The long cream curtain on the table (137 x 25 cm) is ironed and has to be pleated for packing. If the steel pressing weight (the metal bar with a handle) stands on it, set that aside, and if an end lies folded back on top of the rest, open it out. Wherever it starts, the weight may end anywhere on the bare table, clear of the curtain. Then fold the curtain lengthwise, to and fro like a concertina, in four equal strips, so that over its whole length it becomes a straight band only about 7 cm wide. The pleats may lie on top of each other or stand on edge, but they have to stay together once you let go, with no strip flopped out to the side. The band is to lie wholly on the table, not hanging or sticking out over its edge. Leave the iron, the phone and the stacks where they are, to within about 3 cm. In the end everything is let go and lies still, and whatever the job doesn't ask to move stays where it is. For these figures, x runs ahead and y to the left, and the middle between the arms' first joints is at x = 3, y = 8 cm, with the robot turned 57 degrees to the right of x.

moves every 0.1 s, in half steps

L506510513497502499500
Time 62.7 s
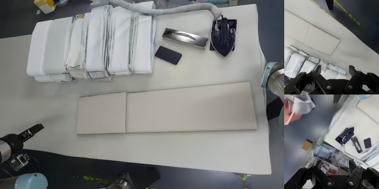C566 R580657404476587543413500450087 L326658268478588543412502452088

L523536551492510496500
L552576603483520493500
L591626658474530490500
L637680697464542486500
L620656663469534489500
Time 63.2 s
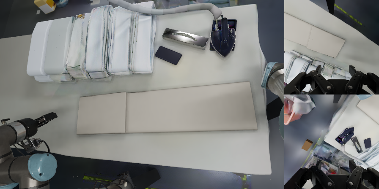C566 R580657404476587543413500450087 L332668281485591537409501460088

L656692670463540489500
L620646619472530492500
L656684624466536492500
L621642589475528495500
L657684590467534496500
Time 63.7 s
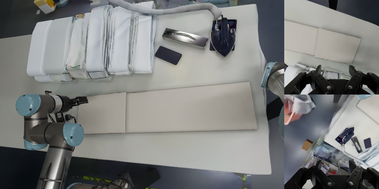C566 R580657404476587543413500450087 L355696305496598522402501478088

L681712580463536495500
L651676558470530497500
L660686545468530498500
L645670527472528498500
L621644516477524499500
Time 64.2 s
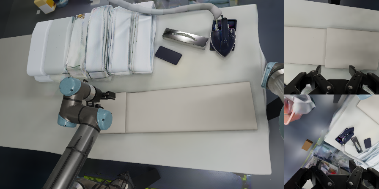C566 R580657404476587543413500450087 L378723314500600506400500495088

L587602508483516499500
L553564502489510499500
L527534500494506500500
L515518500
L506508500
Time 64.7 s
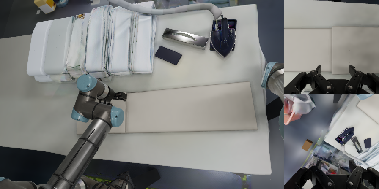C566 R580657404476587543413500450087 L387733314500600500400500500088

L504504501
hold
hold
hold
hold
hold
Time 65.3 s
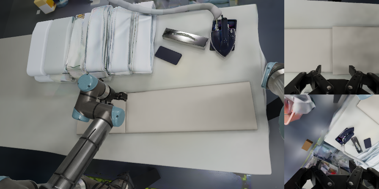C566 R580657404476587543413500450087 L387734314500600500400500501088

L498506492508500499460
L497516484515500500460
L496524476521500500460
L497526472523498501490
L497530472525498500461
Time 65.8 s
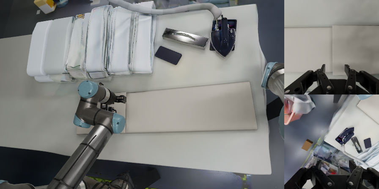C566 R580657404476587543413500450087 L387736312500600507400500501057

L497532470525498500476
L497534470527500500490
L497534472525500500493
L498534473525500500500
L499536477525500500500
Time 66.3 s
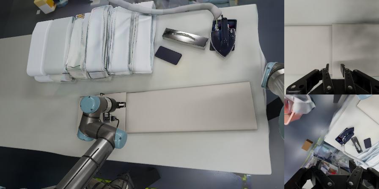C566 R580657404476587543413500450087 L387741308500598520400500501040

L498534480523500499500
L498534482523500499500
L497530484519500500500
L498528486519500500500
L498526488517500501500
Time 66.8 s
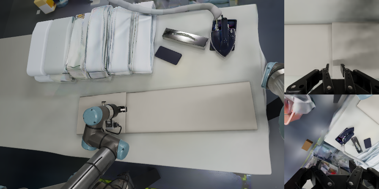C566 R580657404476587543413500450087 L387746306500595531400500501040

L499526490515498500500
L499524490513498500500
L498522492513498500500
L498520492511500501500
L498518492511500501500
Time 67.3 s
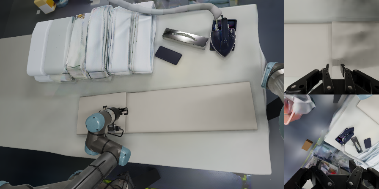C566 R580657404476587543413500450087 L387749305500593538400500501040

L498516494508500499500
L498516494508500499500
L498514494508500499500
L499512496
L499512496
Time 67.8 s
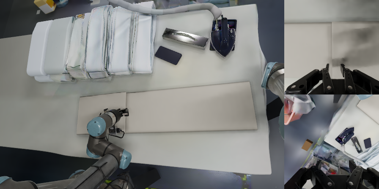C566 R580657404476587543413500450087 L387751304501591542400500501040

L499510498
L499510498
L499510498
L499510498
L499510498
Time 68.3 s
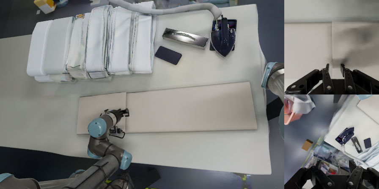C566 R580657404476587543413500450087 L387753304501590543400500501040

L497510499
L497510499
L497510499
L497508497
L497508497
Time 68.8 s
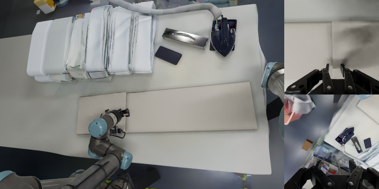C566 R580657404476587543413500450087 L387754304501590543400500501040

L497508497
L497508497498500501460
L497506497498500501460
L497504497498500501460
L499504496
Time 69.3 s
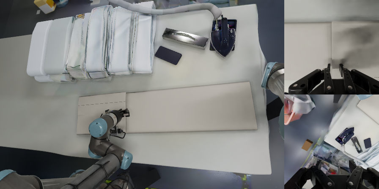C566 R580657404476587543413500450087 L387754304501591543400500501025

L499502498498498501468
L499502498500498500483
L499502498500498500491
L499502498500500500491
L499502498500500500491
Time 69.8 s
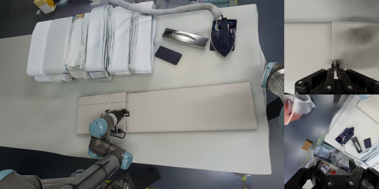C566 R580657404476587543413500450087 L387755304500591542400500500010

hold
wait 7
L498488501
L498476501
L498464501
L499454503
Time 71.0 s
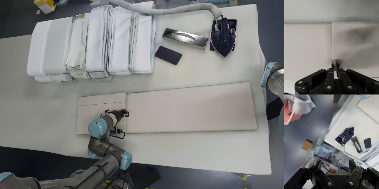C566 R580657404476587543413500450087 L386753303500591542400500500010

L497448503
L497446505
L497444505
L497456505
L497456503
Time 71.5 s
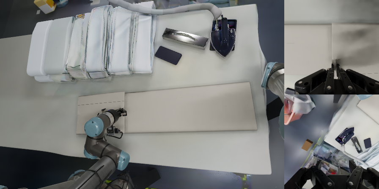C566 R580657404476587543413500450087 L386746303500591542400500500010

L495456504
L493452504
L493448504
L491446505
L491446505
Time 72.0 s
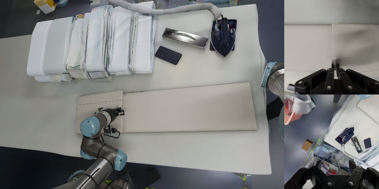C566 R580657404476587543413500450087 L385740303500591542400500500010

L490444503
L493456504
L492456502
L490456503
L489452504
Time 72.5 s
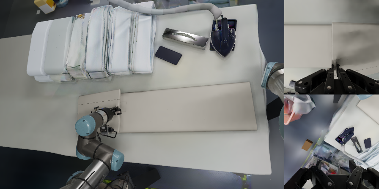C566 R580657404476587543413500450087 L383734303500591542400500500010

L487450504
L487448504
L485446505
L484446503
L489456504
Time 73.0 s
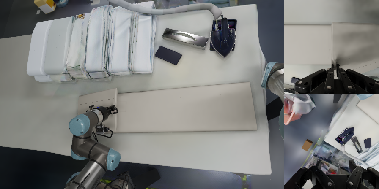C566 R580657404476587543413500450087 L381727304500591542400500500010

L486458502
L486458502
L484454503
L482452504
L480450504
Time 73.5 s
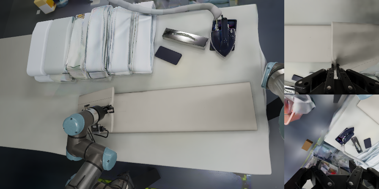C566 R580657404476587543413500450087 L379721304500591542400500500010

L480448504
L478448503
L484458503
L482458502
L480460502
